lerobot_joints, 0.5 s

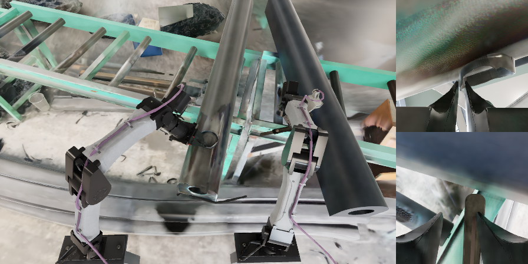R joints -13 133 112 -41 40 52, 503 -516 764, 21 -71 -67, -96 -26 -2, 43. L joints -40 117 114 -64 27 -100, 300 -74 901, -2 -57 -82, 82 -47 32, 8. Camera -86 -31 1563, 55 -3 -83, -2 -100 3
{"right_j1.pos": -13.1, "right_j2.pos": 132.7, "right_j3.pos": 112.1, "right_j4.pos": -40.7, "right_j5.pos": 40.0, "right_j6.pos": 51.7, "right_grip.pos": 50, "left_j1.pos": -39.5, "left_j2.pos": 116.8, "left_j3.pos": 114.2, "left_j4.pos": -64.2, "left_j5.pos": 26.9, "left_j6.pos": -99.8, "left_grip.pos": 9}

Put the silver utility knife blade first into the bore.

{"right_j1.pos": -14.0, "right_j2.pos": 133.8, "right_j3.pos": 109.7, "right_j4.pos": -40.1, "right_j5.pos": 40.9, "right_j6.pos": 52.1, "right_grip.pos": 51, "left_j1.pos": -38.2, "left_j2.pos": 114.7, "left_j3.pos": 115.0, "left_j4.pos": -68.3, "left_j5.pos": 29.8, "left_j6.pos": -98.9, "left_grip.pos": 30}
